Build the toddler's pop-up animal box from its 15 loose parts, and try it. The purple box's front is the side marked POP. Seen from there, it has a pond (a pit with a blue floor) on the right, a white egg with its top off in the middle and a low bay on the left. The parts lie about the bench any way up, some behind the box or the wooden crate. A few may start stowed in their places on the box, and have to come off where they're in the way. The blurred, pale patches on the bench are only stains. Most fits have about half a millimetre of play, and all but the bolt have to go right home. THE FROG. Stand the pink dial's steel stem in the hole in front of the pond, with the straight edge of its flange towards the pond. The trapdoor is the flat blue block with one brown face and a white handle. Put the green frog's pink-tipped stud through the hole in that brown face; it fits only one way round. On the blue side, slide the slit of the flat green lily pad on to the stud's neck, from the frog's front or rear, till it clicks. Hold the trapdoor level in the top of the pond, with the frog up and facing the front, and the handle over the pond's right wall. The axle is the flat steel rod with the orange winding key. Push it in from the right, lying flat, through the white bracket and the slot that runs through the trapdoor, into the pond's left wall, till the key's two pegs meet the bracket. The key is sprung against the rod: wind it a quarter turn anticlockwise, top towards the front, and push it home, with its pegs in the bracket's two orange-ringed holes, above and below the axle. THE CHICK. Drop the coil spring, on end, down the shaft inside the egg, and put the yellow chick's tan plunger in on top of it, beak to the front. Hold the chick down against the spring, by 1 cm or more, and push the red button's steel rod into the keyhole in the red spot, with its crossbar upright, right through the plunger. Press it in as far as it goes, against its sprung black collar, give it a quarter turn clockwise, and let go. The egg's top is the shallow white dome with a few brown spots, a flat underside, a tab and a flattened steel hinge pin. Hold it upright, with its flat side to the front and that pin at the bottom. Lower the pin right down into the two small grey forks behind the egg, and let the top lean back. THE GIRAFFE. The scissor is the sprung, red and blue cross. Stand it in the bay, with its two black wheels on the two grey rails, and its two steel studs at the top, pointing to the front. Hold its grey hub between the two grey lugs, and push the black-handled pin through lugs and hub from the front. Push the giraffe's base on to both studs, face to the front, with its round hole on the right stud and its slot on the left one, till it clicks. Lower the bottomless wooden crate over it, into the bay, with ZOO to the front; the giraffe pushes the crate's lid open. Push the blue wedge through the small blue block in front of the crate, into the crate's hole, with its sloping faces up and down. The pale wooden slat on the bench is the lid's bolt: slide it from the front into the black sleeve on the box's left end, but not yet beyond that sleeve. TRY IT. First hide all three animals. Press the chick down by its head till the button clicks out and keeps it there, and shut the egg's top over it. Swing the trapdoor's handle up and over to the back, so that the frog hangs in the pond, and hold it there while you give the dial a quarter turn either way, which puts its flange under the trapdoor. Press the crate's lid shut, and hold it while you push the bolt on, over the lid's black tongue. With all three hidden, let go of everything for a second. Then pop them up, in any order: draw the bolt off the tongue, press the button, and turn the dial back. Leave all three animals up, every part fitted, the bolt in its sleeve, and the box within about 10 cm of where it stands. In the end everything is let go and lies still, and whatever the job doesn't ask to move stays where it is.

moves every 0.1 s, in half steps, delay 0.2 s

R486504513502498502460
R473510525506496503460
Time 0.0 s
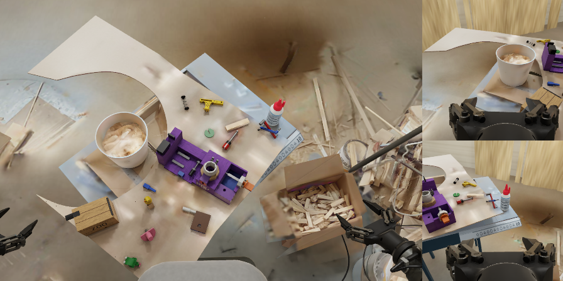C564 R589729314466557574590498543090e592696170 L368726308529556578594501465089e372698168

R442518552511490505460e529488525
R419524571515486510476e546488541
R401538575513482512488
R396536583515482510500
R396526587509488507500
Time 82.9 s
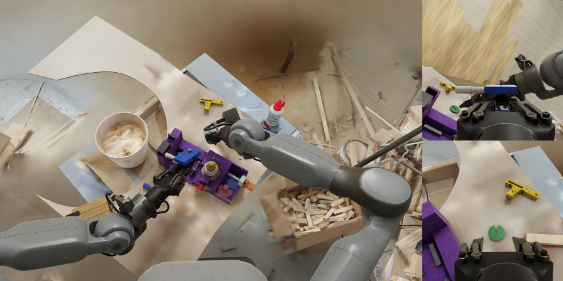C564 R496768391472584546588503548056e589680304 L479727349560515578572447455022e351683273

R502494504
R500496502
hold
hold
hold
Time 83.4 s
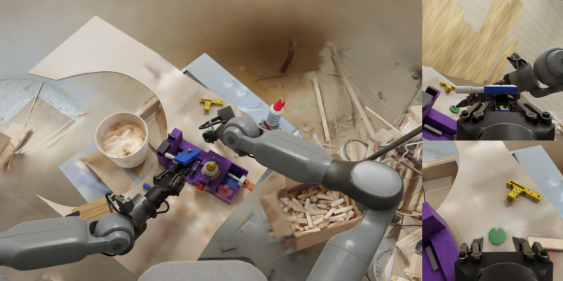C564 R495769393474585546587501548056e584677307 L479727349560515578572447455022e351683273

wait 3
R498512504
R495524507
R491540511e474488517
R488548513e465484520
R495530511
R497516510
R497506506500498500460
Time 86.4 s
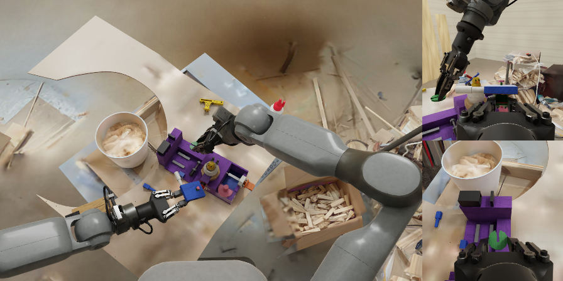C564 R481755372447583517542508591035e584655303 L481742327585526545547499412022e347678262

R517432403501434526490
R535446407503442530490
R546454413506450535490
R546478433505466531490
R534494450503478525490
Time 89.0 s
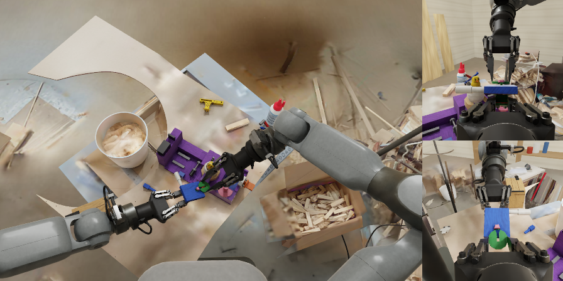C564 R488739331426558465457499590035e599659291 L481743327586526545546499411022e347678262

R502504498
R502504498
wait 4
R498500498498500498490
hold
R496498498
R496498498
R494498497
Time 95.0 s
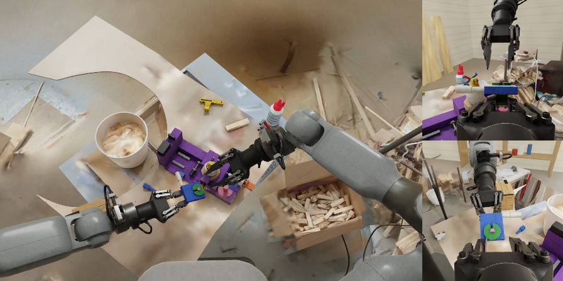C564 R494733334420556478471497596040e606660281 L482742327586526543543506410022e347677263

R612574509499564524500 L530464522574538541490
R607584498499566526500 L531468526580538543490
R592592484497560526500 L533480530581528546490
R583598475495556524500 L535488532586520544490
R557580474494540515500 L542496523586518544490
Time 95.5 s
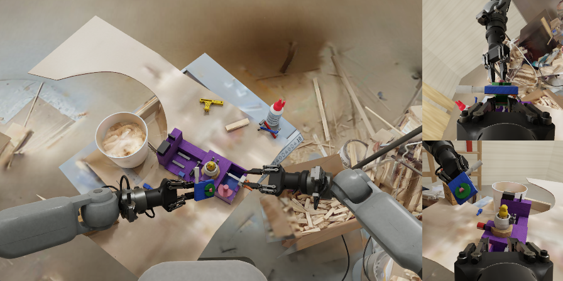C564 R520749341412539527526493596035e622678246 L489735330588534534501569428022e352670273

R537562476493526509500 L540504523586514544490
R515528490497512506500 L540504521586514544490e566482578
R505514491 L540506521586514544490e581482582
R502504498 L540516523581512546490
L537524524581508549490
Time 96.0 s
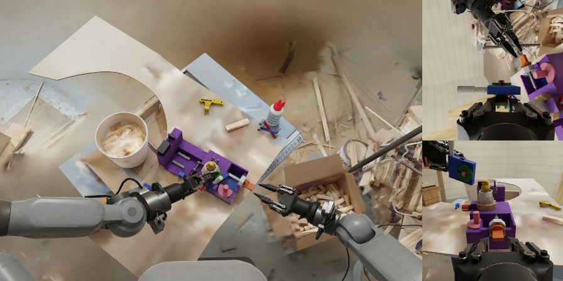C564 R531763338418531548550499586035e622683232 L499734339578534552458591503022e366663290

L535532532578500555490e540630551
L533538546588490560490e570644560
L540542551593486565490e628614579
L542546555597482567490e662602579
L537544543581484551490e639600556
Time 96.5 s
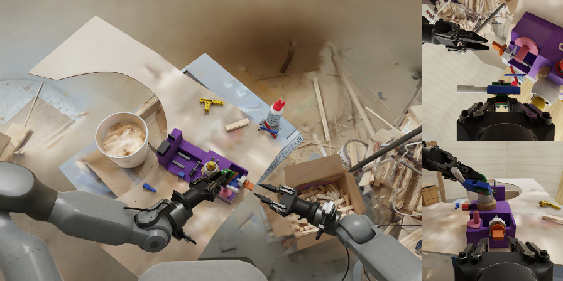C564 R531763337418531548550499586035e622683232 L507742344568530566429549551022e383673306

L527546527558488537490e597596529
L511546511522494517490
L497532508
L496514504e483530490
L498508500e481526490
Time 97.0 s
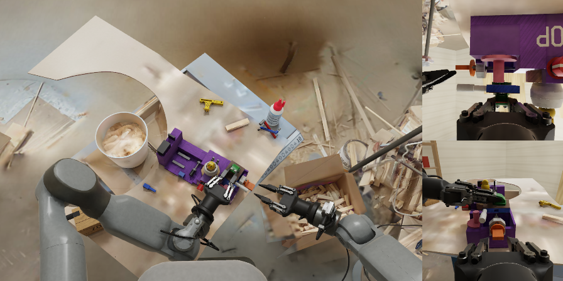C564 R531763337418531548551499586035e622683232 L513752351555515582417499556022e404691315

L498504502
hold
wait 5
R494502503
R487506509
R477510509
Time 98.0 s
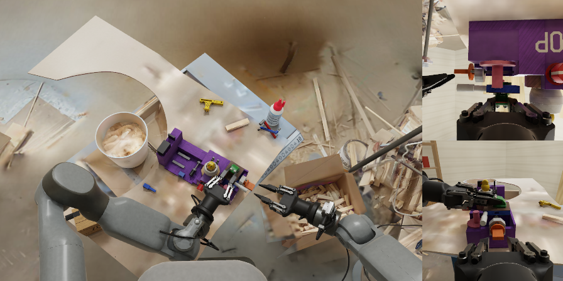C564 R531763338418531548551499586035e622683233 L513753351555515582417498556022e403695314

R473512511
R477510507
R484508502
R492504501500498498466
R496502500500498500466
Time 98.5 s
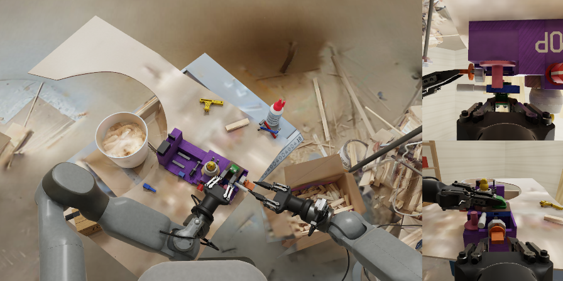C564 R527765340418531549551499586035e622680241 L513753351555515582417498556022e403695314

R498500500500500500478
R498500500500500500480
R498500500500500500480
R500500498500500500480
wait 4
R502500498
R506500497
R509500495
R509500495
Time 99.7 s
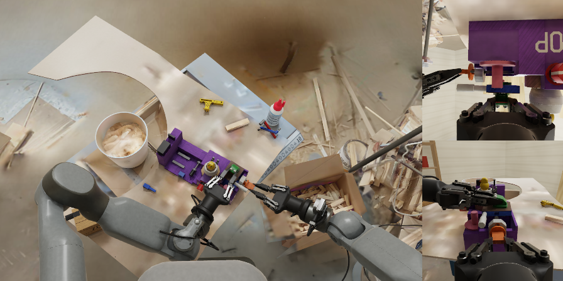C564 R526765340418531549551499586021e622680242 L513753351555515582417498556022e403695314

R509500495
R509500495
R509500495
R509500495
R509500495
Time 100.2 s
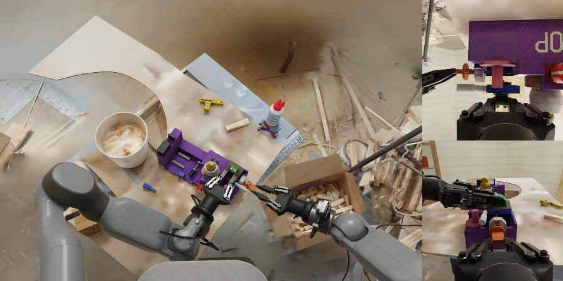C564 R528765339418531549551499586021e622681239 L513753351555515582417498556022e403695314

R509500495
R509500495
R508500497
R508500497
R509500495
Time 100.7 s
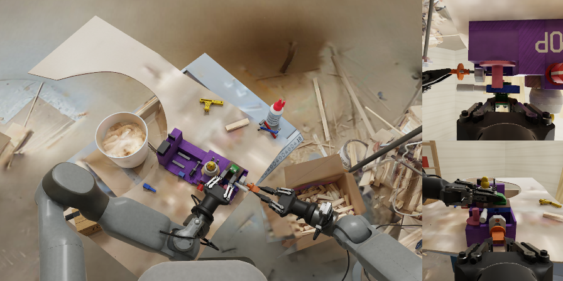C564 R530765338418531549551499586021e622682236 L513753351555515582417498556022e403695314

R511500495
R511500495
R509500495
R508500497
R508500497
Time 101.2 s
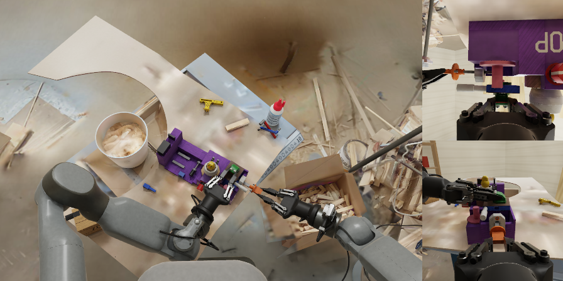C564 R532765337418531549551499586021e622683234 L513753351555515582417498556022e403695314

R509500495
R509500495
R511500495
R511500495
R508500497
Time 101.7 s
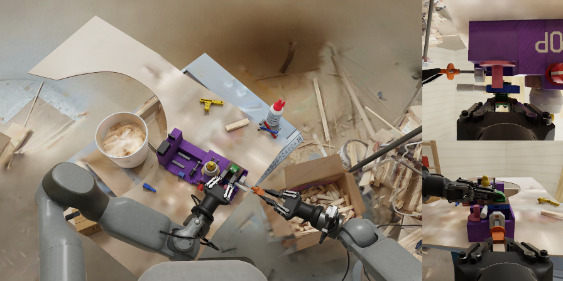C564 R534765335418531549551499586022e622683231 L513753351555515582417498556022e403695314

R508500497
R509500495
R511500495
R509500495
R508500497
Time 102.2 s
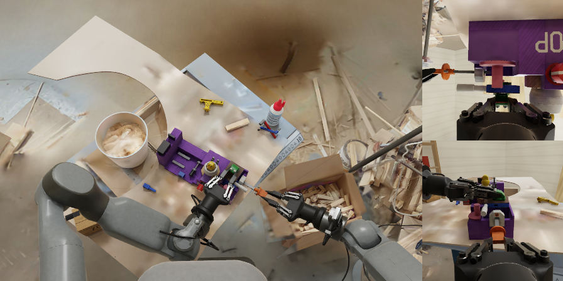C564 R536766334418531548551499586022e622684228 L513753351555515582417498556022e403695314

R511500495
R511500495
R509500495
R508500497
R510500497
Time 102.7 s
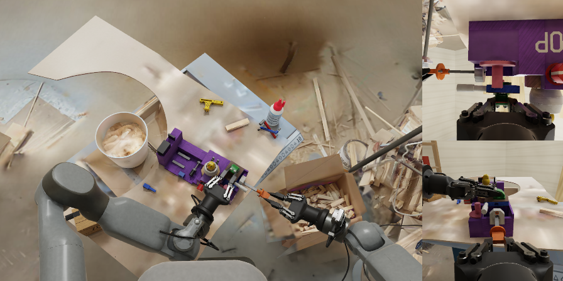C564 R538766333418531548551499586022e622685226 L513753351555515582417498556022e403695314

R512500497
R512500499
R512500499
R510498497
R510498497
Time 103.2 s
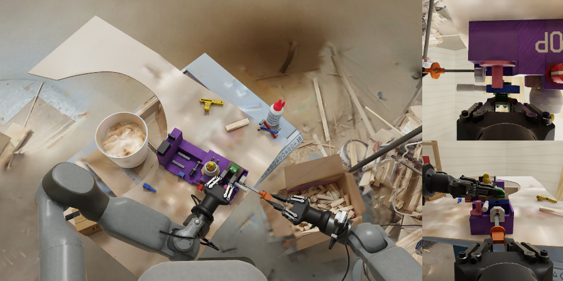C564 R540766332418531548550500586022e622685224 L513753351555515582417498556022e403695314

R510498499
R508498501
R506498503
hold
hold
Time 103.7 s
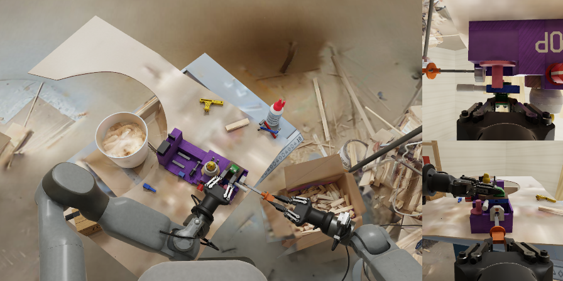C564 R541766331418531548551500586022e621686222 L513753351555515582417498556022e403695314

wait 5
L500502500496494500490
L502506498492486501490
L507508495494492501490
L507508493e497524494
L500512498e489526491
L498508500
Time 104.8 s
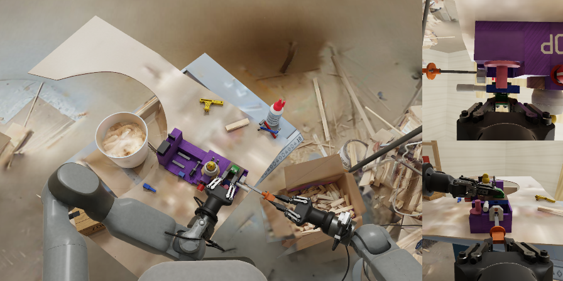C564 R542766331418531548551499586022e621686222 L513754351550518585414500551022e405697314

L502506500
L502508498
L502508498
L502508498
L502508498
